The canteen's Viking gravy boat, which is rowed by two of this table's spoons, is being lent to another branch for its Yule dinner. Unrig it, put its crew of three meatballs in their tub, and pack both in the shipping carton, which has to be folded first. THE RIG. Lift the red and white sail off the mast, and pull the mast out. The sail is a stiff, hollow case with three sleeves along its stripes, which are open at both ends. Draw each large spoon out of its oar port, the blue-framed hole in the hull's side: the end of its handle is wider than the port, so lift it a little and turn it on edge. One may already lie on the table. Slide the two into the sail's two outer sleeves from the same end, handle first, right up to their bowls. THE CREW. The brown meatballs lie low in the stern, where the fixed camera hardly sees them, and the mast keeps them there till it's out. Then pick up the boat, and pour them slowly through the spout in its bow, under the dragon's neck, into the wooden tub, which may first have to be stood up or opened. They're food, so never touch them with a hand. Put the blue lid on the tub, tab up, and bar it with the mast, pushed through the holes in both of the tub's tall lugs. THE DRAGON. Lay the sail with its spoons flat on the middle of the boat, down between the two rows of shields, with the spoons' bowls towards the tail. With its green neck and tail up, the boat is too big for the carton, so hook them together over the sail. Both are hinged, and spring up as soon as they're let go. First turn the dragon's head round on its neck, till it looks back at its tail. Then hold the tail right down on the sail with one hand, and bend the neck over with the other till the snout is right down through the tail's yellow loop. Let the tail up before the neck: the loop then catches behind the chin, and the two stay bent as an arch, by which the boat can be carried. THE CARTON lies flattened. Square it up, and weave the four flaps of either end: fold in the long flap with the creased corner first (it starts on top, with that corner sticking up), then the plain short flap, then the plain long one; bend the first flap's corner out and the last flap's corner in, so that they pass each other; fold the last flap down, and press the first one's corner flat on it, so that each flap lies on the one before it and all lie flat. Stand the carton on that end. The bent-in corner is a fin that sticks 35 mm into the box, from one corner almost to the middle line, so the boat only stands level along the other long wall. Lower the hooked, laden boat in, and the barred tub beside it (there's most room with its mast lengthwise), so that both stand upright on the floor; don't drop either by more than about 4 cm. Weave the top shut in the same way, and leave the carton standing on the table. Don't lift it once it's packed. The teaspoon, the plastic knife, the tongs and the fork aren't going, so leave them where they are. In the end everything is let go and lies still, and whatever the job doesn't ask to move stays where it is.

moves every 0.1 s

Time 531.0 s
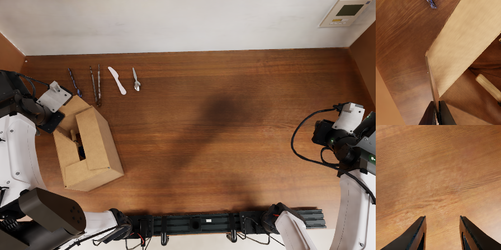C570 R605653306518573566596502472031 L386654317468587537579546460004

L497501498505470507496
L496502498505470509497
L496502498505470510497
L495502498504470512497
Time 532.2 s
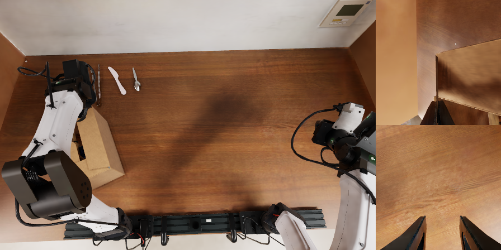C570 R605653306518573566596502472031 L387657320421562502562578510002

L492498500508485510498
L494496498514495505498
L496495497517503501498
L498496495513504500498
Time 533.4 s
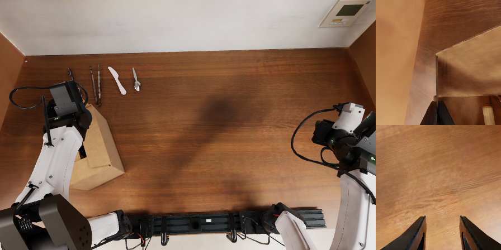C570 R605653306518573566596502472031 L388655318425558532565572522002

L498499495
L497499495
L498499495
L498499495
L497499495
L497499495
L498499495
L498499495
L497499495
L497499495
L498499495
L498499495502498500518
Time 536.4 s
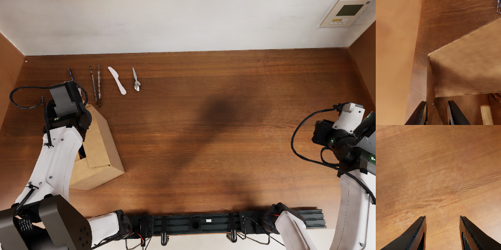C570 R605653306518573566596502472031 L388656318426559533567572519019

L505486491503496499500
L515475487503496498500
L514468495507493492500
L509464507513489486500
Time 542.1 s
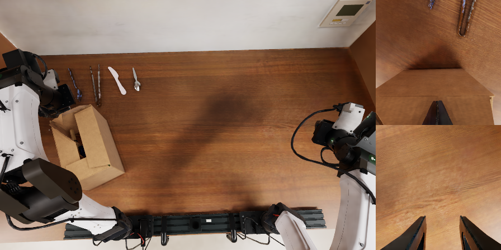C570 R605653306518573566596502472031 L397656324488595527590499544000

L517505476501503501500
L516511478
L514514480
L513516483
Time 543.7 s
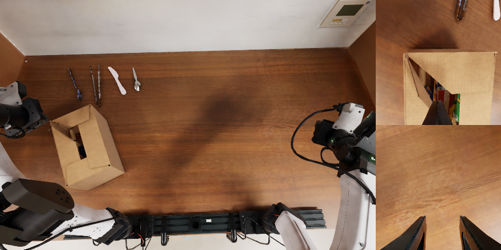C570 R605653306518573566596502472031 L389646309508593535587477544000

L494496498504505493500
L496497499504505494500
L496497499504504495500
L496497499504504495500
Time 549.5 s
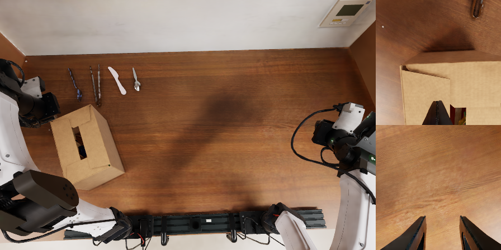C570 R605653306518573566596502472031 L391651314490597523591499541000

hold
hold
L506498491508500503540
L513496481515501506540
L521492470520501508540
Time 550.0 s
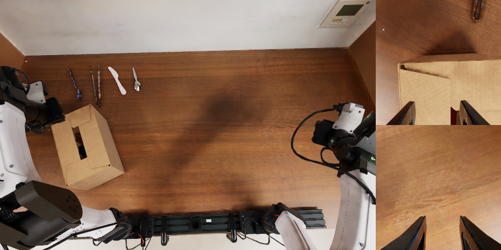C570 R605653306518573566596502472031 L393652312485594531591501541043

L524485467523501510540
L523487467523501509540
L522494467521501507525
L521497469521501507510
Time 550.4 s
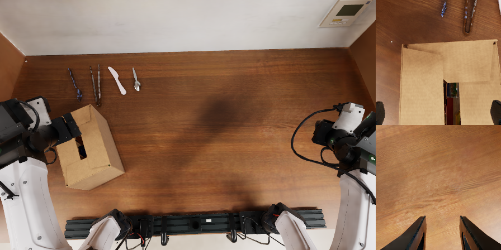C570 R605653306518573566596502472031 L400647302474579555591502541091

L521497470521501507500
L522496470522501507500
L521497471522501508500
L515500481514502504500
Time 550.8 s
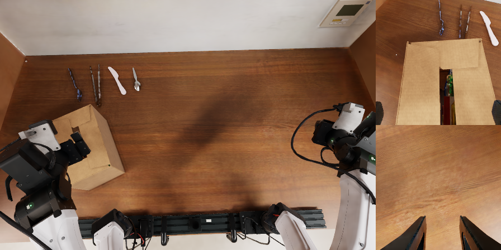C570 R605653306518573566596502472031 L406643292465559573591502542092

L514501484512502503500
L512502485512502504500
L513503483513502504500
L510499490510502503500
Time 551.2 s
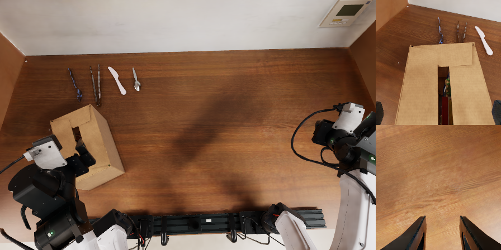C570 R605653306518573566596502472031 L409642286462547580591501542092

L509502493508502502500
L508504493507502502500
L507502492508502502500
L506501493507502502500
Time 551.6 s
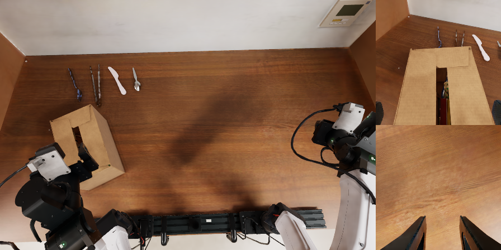C570 R605653306518573566596502472031 L411641283461539583591501542092

L507502494507502502500
L508502495507502502500
L507502495507502502500
L505503496505502501500
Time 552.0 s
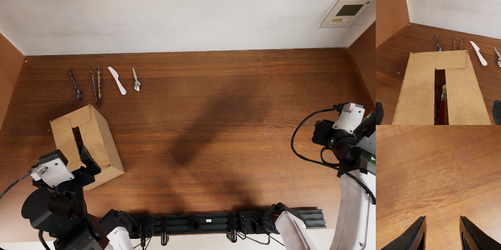C570 R605653306518573566596502472031 L413641281460533586591500542092

L503503499503502500500
L503504501
L502505501
L502505501
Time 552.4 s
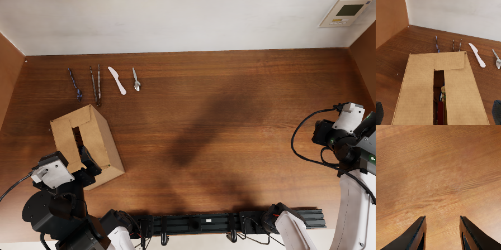C570 R605653306518573566596502472031 L413641280461531587591500541092

L501505501
L501505500
L501505500
L501504501
L501504501
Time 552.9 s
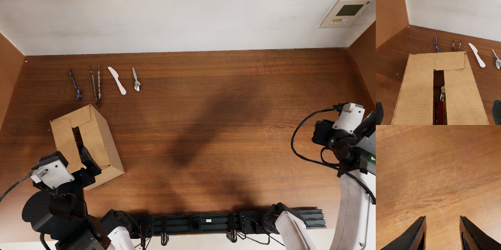C570 R605653306518573566596502472031 L413641280461531587591499541092

L501505500
L501505501
L501505501
L501504500
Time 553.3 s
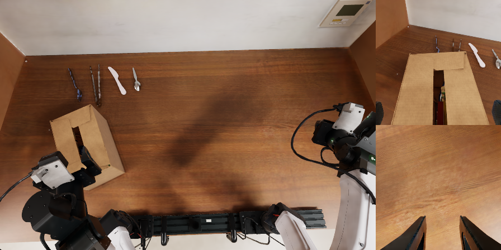C570 R605653306518573566596502472031 L413641280461531587591499541092

L501505500
L501504501
L501504501
L501505500
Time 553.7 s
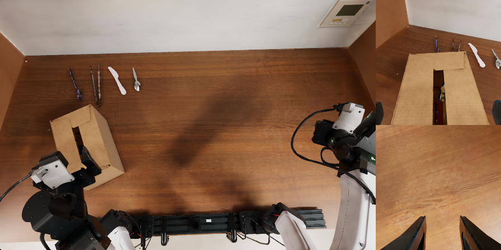C570 R605653306518573566596502472031 L413641281461531587591499541092

L501505500
L501504500
L501504501
L501504501
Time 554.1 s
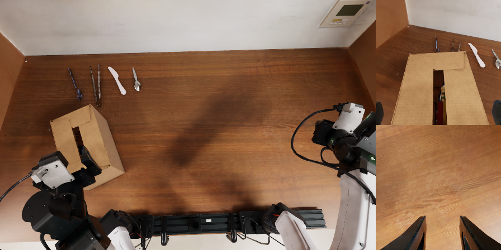C570 R605653306518573566596502472031 L413641281461531587591499541092

L501505500
L501505500
done
